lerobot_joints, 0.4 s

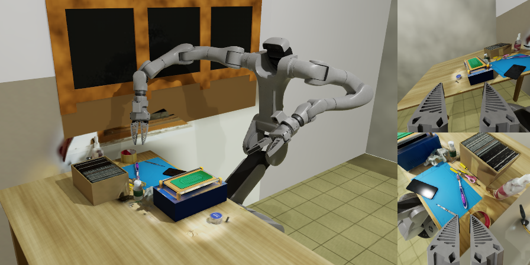R joints 19 -70 -116 -86 53 -43 46, 333 -369 111, 26 28 -93, 73 -69 0, 32. L joints 160 22 -14 -168 -7 27 10, 110 247 189, 93 -3 -37, -14 -95 -28, 119. Base. Camera 1238 1176 808, -61 -72 -34, -76 65 0
{"right_j1.pos": 19.3, "right_j2.pos": -69.7, "right_j3.pos": -115.6, "right_j4.pos": -86.0, "right_j5.pos": 53.1, "right_j6.pos": -43.3, "right_j7.pos": 45.6, "right_grip.pos": 27, "left_j1.pos": 160.0, "left_j2.pos": 22.0, "left_j3.pos": -14.0, "left_j4.pos": -168.4, "left_j5.pos": -7.1, "left_j6.pos": 27.1, "left_j7.pos": 10.4, "left_grip.pos": 99, "forward.pos": 0.0, "left.pos": 0.0, "turn_left.pos": 0.0}

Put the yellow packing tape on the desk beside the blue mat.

{"right_j1.pos": 19.4, "right_j2.pos": -69.6, "right_j3.pos": -115.6, "right_j4.pos": -85.6, "right_j5.pos": 53.1, "right_j6.pos": -43.3, "right_j7.pos": 45.6, "right_grip.pos": 27, "left_j1.pos": 160.0, "left_j2.pos": 22.0, "left_j3.pos": -14.0, "left_j4.pos": -168.4, "left_j5.pos": -7.1, "left_j6.pos": 27.1, "left_j7.pos": 10.4, "left_grip.pos": 99, "forward.pos": 0.0, "left.pos": 0.0, "turn_left.pos": 0.0}
